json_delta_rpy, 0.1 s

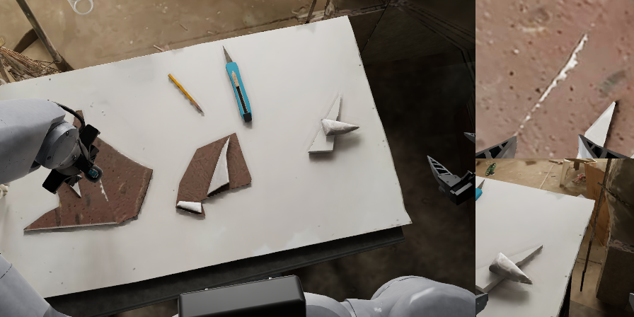R 246 -405 220, 75 30 -59, 37 -93 1, 78. L 352 272 77, -1 -1 -100, -74 67 0, 33. Camera 95 -1 1118, 21 -3 -98, -16 -99 0

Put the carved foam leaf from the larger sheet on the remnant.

{"left": {"position": {"x": 2.3, "y": 14.4, "z": -1.4}, "rotation": {"roll": 0.4, "pitch": 0.0, "yaw": -3.4}}}
